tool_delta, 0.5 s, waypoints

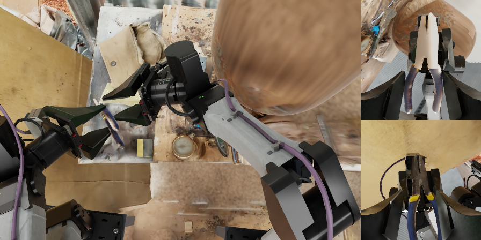R -135 581 226, -93 36 7, 27 79 -55, 49. L -157 572 190, 58 36 73, -16 -83 54, 56. Camera 778, 1 95 32, 100 -1 0

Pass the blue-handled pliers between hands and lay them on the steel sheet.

R436590354467532473501 L533455506531507561459
